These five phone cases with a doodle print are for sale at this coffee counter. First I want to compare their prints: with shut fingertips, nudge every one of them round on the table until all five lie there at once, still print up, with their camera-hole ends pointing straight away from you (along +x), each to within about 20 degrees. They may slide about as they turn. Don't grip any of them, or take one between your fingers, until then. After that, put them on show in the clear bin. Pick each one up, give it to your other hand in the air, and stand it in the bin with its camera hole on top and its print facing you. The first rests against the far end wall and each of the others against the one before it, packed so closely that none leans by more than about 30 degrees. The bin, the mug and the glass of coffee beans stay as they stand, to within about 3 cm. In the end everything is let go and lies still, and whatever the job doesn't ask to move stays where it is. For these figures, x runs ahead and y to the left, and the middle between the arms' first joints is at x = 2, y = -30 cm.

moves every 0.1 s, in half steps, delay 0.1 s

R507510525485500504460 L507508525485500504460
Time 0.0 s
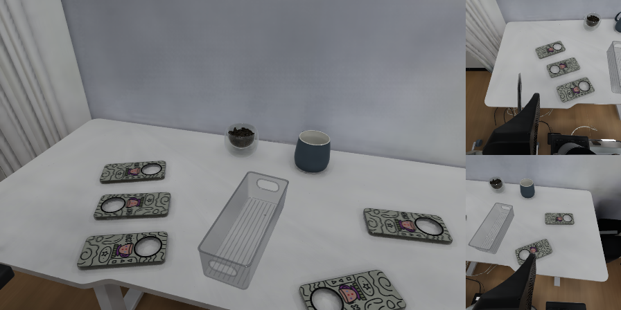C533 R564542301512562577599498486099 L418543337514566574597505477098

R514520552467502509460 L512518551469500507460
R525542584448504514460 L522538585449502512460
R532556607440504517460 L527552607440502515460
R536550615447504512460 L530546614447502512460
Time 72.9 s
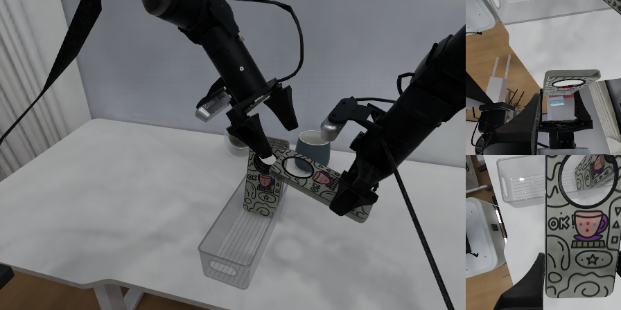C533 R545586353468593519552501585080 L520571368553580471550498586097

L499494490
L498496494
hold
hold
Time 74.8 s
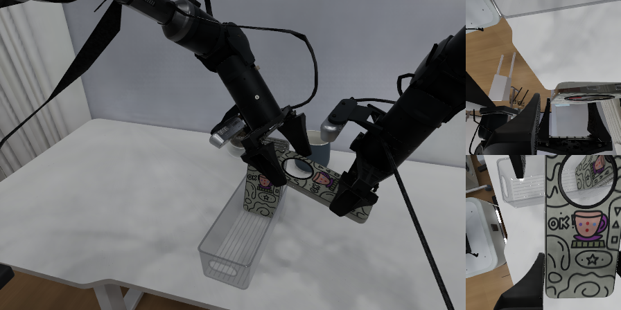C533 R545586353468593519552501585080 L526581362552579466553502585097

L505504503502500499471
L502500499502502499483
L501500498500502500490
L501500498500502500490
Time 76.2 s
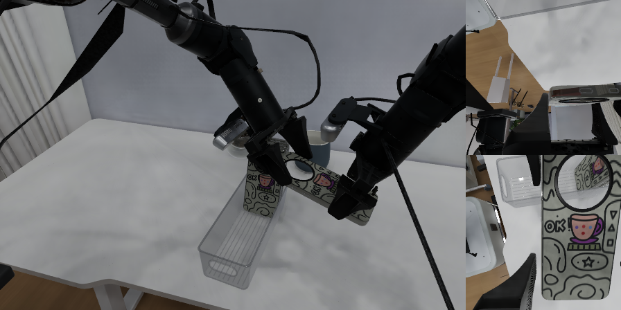C533 R545586353468593519552500586098 L527582362552579468553500585079

R532444487498506501500
R548452485496508499500
R580470490495522497500 L495478504506506500490
R606482493495532497500 L493456504513512503490
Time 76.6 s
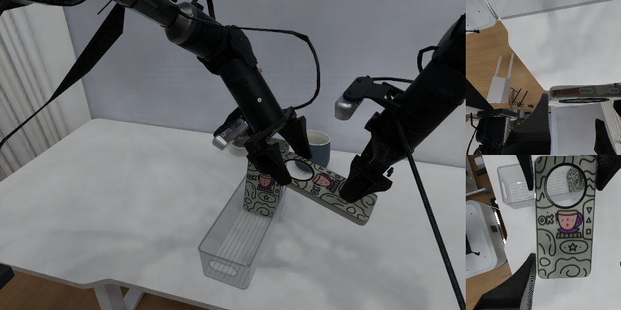C533 R550577353468592522555499583098 L527582362552579468553500585079

R610490494497536497500 L482452511531526506490
R604492492497534497500 L476452517546534508490
R566496490498520499500 L463468531564552515490
R533498491496508499500 L456482543581564521490
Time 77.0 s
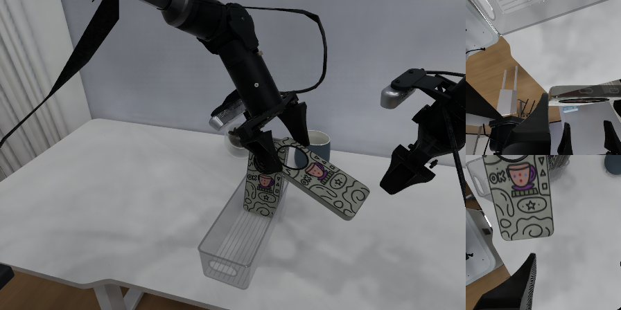C533 R566575353474593527570499571098 L523576365545585474564489576079

R510500491 L453488561590576527490
R504502493 L456488572595582528490
R504502493 L466484580595588530490
R504502493 L477480583598590531490
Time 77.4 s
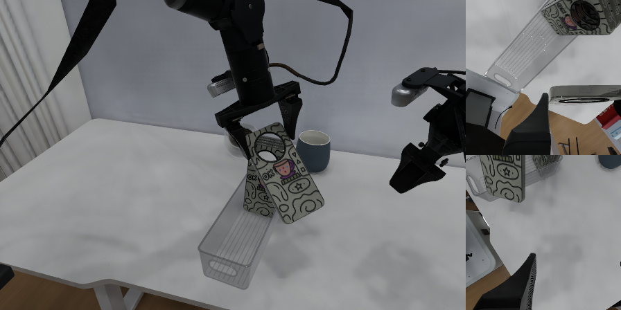C533 R568575353475593527572499569098 L515575373525597500591476533079

R503502495 L492484575589586529490
R501502498 L504488565580582528490
L513506548560566521490
L517522531545554514490
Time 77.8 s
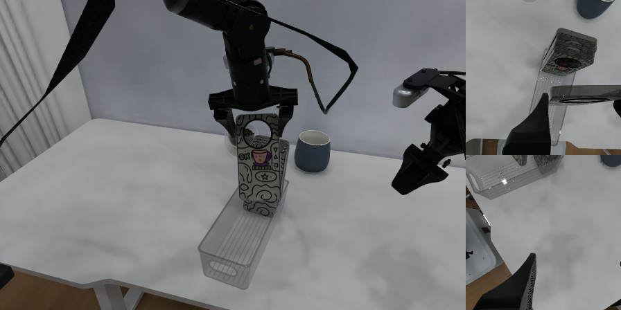C533 R568575352475593526571500570098 L511575385516593534598491480079

L517518516526534505490
L516512506515520500490
L515504500506510498490
L514502498503506497490
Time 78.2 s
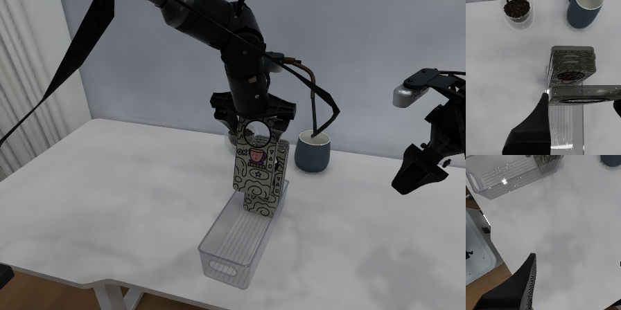C533 R569575352475593526572500570098 L512577388518588544593500463079

L512502497503504497490
L512502497503504497490
L510502497
L506502498
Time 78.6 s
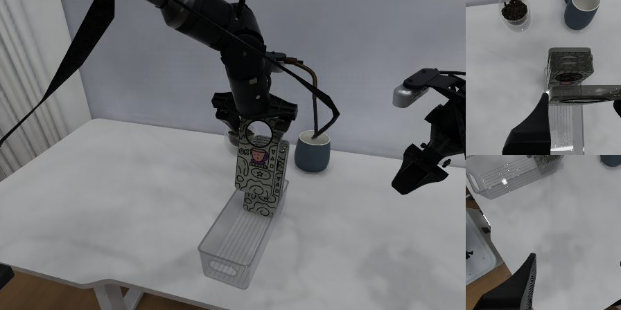C533 R569575352475593526572500570098 L513577388519587545592500461079

hold
hold
hold
hold
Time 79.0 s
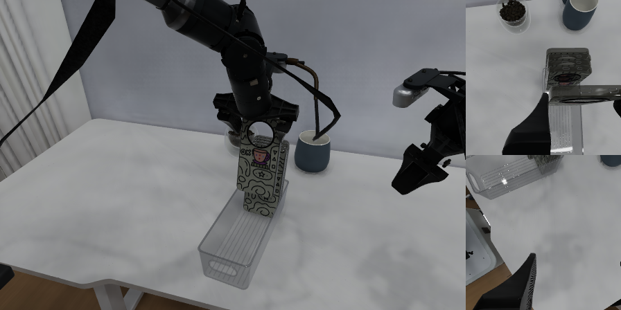C533 R569575352475593526572500570098 L513577388520587545592499461079

L502516501
L504532505502502499490
L507558510
L509574516
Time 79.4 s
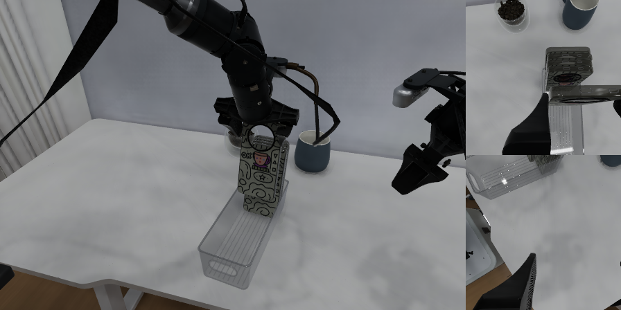C533 R569575352475593526572500570098 L514581388520587545592499461079

L509578525
L508576529
L506558528501498498490
L507540525
